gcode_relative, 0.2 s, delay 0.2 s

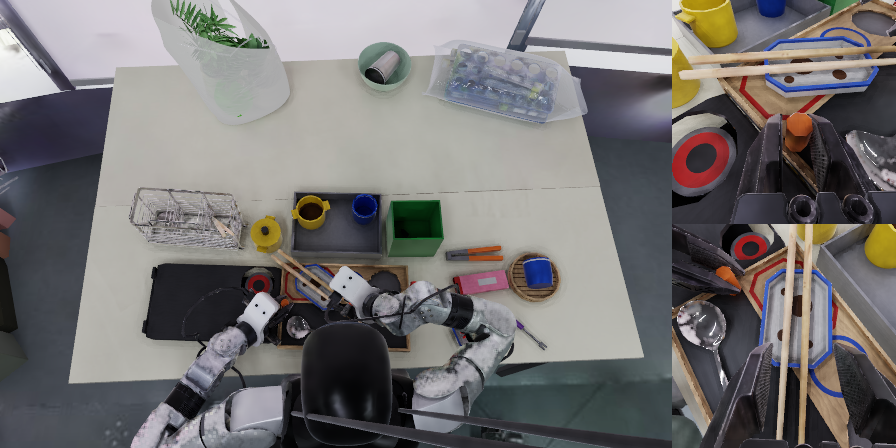R 225 3 96, 42 55 -73, 80 -59 2, 41. L 218 112 62, 62 -61 -50, -70 -71 0, 16. Camera -26 20 1103, 37 -1 -93, -3 -100 0

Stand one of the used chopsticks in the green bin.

T1 G91 G1 X0.0 Y0.1 Z0.4 A0.0 B0.0 C0.0 S39.7
T2 G91 G1 X0.0 Y0.0 Z0.0 A0.0 B0.0 C0.0 S10.7
